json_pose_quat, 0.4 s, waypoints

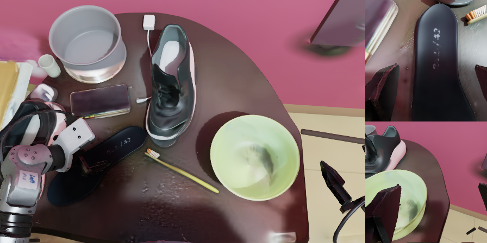R 231 -286 197, 89 34 -29, 34 -94 -6, 80. L 293 189 54, 38 -55 -75, -81 -58 1, 80. Camera 102 0 729, 35 0 -94, 0 -100 0
{"right": {"position": [0.231, -0.286, 0.197], "rotation": [0.126, -0.794, -0.124, -0.581], "gripper": 0.080}, "left": {"position": [0.293, 0.189, 0.054], "rotation": [0.168, 0.832, -0.425, 0.313], "gripper": 0.080}}

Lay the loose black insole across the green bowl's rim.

{"left": {"position": [0.294, 0.180, 0.026], "rotation": [0.167, 0.833, -0.423, 0.314]}}
